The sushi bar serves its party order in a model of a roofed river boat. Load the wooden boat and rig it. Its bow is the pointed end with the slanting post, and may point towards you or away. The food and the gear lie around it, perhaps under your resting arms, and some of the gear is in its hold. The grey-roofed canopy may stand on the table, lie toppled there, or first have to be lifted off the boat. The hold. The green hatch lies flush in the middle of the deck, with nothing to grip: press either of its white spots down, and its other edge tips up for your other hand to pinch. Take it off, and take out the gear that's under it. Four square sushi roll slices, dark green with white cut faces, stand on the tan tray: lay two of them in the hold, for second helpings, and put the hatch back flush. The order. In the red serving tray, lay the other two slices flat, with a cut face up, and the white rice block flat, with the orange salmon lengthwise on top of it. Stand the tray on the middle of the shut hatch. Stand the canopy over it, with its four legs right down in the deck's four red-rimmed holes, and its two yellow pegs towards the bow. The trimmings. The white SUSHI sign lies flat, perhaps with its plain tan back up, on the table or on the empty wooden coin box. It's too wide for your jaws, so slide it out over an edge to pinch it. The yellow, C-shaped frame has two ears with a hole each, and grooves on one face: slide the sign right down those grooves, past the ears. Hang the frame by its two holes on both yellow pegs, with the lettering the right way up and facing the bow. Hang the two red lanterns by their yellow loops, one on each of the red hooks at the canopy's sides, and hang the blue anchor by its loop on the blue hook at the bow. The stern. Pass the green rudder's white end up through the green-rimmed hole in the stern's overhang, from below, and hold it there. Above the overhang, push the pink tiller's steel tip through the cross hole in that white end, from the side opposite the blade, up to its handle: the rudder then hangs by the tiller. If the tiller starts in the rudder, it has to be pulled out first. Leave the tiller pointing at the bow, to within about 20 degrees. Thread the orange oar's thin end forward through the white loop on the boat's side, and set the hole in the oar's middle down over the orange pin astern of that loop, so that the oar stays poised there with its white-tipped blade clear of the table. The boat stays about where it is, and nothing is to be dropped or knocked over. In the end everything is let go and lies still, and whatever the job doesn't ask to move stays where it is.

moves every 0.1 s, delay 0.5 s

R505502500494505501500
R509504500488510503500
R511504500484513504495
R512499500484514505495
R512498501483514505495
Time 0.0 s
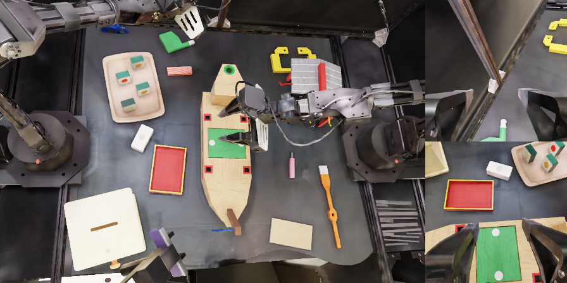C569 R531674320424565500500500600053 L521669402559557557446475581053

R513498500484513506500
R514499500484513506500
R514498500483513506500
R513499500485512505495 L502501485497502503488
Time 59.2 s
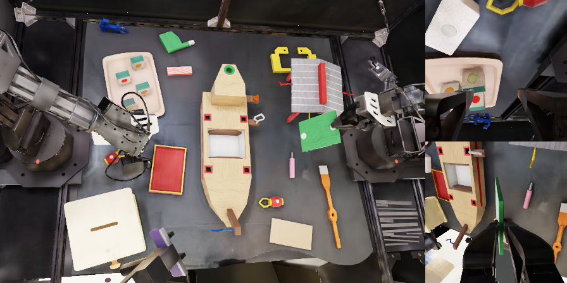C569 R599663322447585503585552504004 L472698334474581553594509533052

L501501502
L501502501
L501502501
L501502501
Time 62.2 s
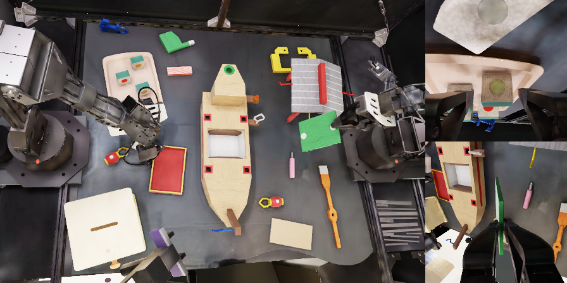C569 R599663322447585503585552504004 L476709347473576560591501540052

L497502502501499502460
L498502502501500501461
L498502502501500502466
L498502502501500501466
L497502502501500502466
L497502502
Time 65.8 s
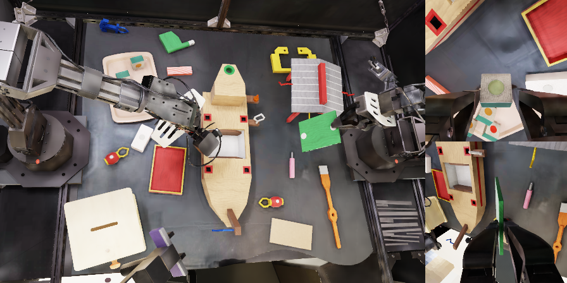C569 R599663322447585503585552504004 L506694334494594532558477578035

L530493492493490490490
L536493490491488488490
L543493488489486485490
L545496487488486485490
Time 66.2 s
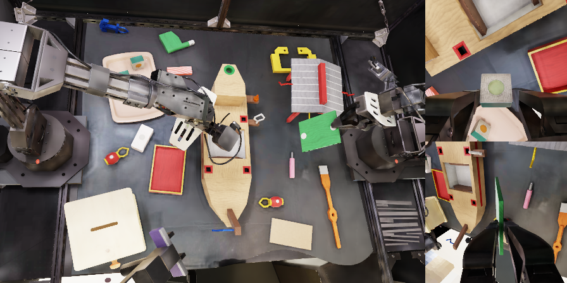C569 R599663322447585503585552504004 L516691329503597523543477587035

L531498493492490490490
L529500495493491491490
L529501495493490491490
L529502495492490491490
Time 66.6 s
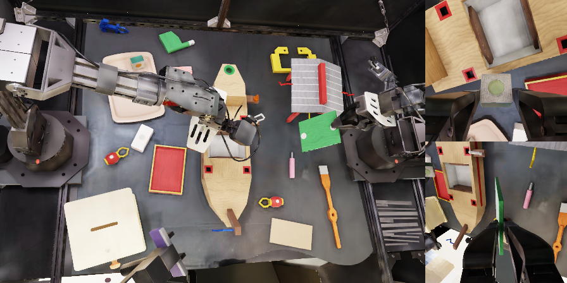C569 R599663322447585503585552504004 L526688326514598516530481594035

L521501498495494493490
L519500499496494494490
L519501499496494495490
L518501499496494495490
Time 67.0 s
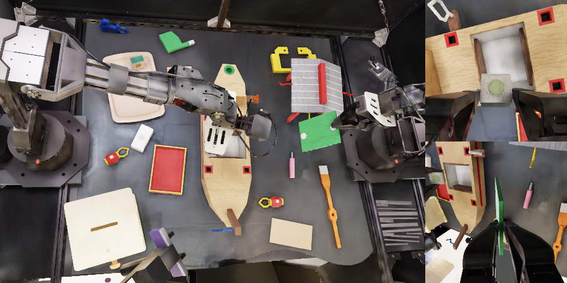C569 R599663322447585503585552504004 L536688322524597508516488598035

L516501500496495495490
L515500501497496495490
L515499502497496495490
L515499501497496495490
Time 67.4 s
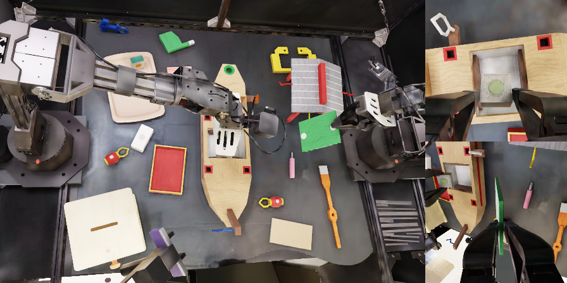C569 R599663322447585503585552504004 L542689321530595505508493599035

L514499501497495496490
L511499502498497497490
L508498503499498498490
L507498502
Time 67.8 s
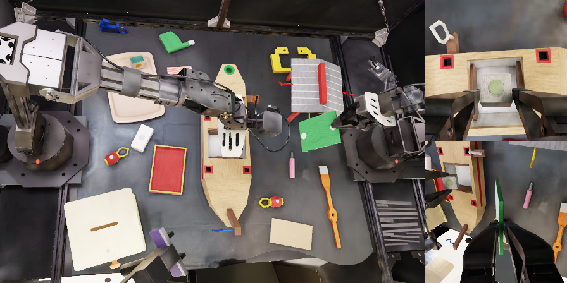C569 R599663322447585503585552504004 L546690320533594503503496600035

L507497503
L506497502
L506497504
L506497503
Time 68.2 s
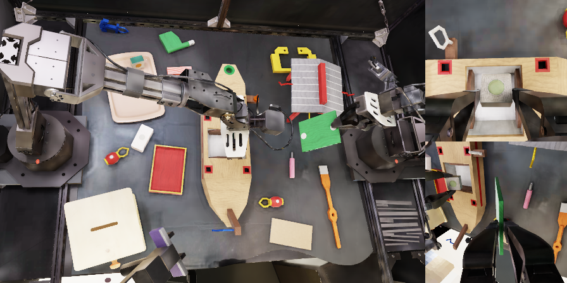C569 R599663322447585503585552504004 L548691320535594501500499600035

L506497502
L506497503
L506497503
L506497502
L505498502
L504497502
L502499501
L502499501
L502498501
L502499501
